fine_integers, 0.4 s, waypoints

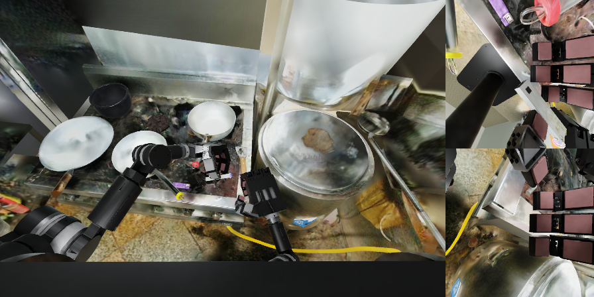R 486 -75 62, 37 91 -21, 88 -41 -22, 13, tips -21 94 158, -29 107 136, -34 124 110, -35 142 86. L 521 22 125, -45 -89 -12, -44 11 89, 16, tips -20 -99 157, -24 -127 145, -40 -133 111, -39 -149 84. Base. Camera 115 0 871, 59 1 -81, 0 -100 -1
48617,-7458,6235,-17402,-9007,-12040,1269,-2063,9358,15842,-2925,10661,13650,-3381,12368,11036,-3527,14243,8577,52112,2170,12509,15093,-7551,-77,1580,-1975,-9920,15668,-2436,-12721,14476,-4036,-13298,11072,-3940,-14931,8375,0,0,0

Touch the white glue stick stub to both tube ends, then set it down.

48411,-7252,2268,-17870,-9803,-12264,1206,-2149,9351,15811,-2895,10717,13699,-3428,12349,11024,-3480,14199,8537,52103,2153,12511,15090,-7547,-78,1444,-1996,-9915,15658,-2444,-12747,14498,-4005,-13362,11118,-3940,-14955,8392,-3,6,3
